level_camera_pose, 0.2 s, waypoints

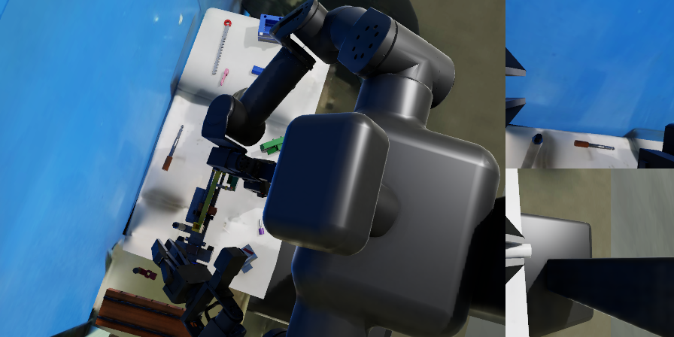R 82 1117 166, 63 75 -19, -32 3 -95, 15. L -180 922 15, -59 42 69, 61 79 5, 22. Camera 1150, 0 98 19, 100 0 0
R521779291563575481468503405015 L455731254441542569561579505022

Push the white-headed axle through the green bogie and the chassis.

R519779293563576483469504405000 L455730254441542569561579505024
